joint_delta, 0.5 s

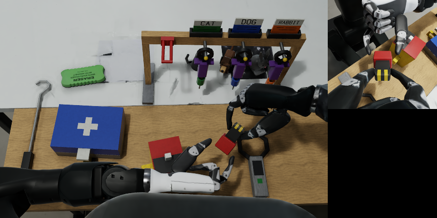R joints -52 -47 37 3 17 -10 45, 397 -105 203, -48 43 -76, 56 82 11, 23, tips 7 106 157, 7 151 174, 0 109 113, -18 110 112, -34 114 112. L joints -51 33 -71 -24 140 -5 8, 361 -74 181, 83 -55 -9, -55 -82 -12, 49, tips 15 84 168, 17 154 175, 13 100 115, 31 105 113, 47 106 109. Camera 103 25 872, 45 3 -89, 7 -100 0

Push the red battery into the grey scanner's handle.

R500500500500500500500477t500500500 L474485482541489531504506t500501500i500499500
